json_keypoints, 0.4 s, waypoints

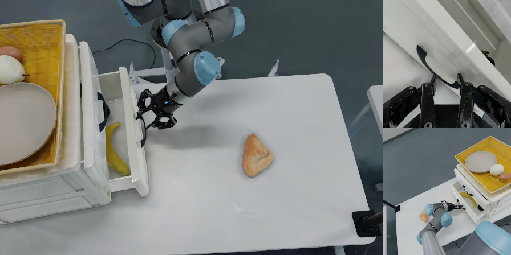R 479 145 94, 42 -54 -73, -24 -84 48, 40. Camera 823 537 984, -39 -25 -89, -46 89 -4
{"arm": {"points": [428.3, 210.0, 182.0, 485.7, 170.6, 79.8, 471.6, 120.3, 108.7]}}

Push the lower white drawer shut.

{"arm": {"points": [477.4, 145.8, 182.5, 534.0, 106.7, 79.7, 519.9, 55.8, 108.9]}}
